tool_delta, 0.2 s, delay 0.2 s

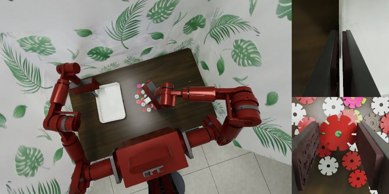R 20 832 98, -27 96 -8, -58 -9 81, 30. L -345 890 135, 23 93 -30, 96 -16 22, 2. Camera 926, 1 99 14, 100 -1 0

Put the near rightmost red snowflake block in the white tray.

R507503498500502498494 L500500500500500500498
